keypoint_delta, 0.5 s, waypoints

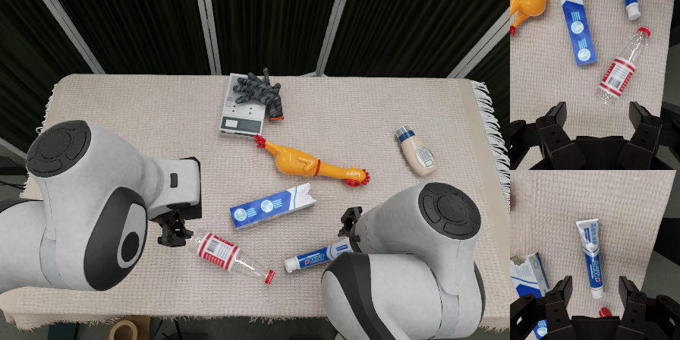R 198 668 91, -6 100 0, 14 1 -99, 53. L -128 607 151, 20 98 4, 9 2 -100, 72. Camera 844, 1 93 37, 100 -1 0

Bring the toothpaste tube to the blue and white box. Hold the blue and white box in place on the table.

R472610506481501486498499499 L614598546559484513526488516
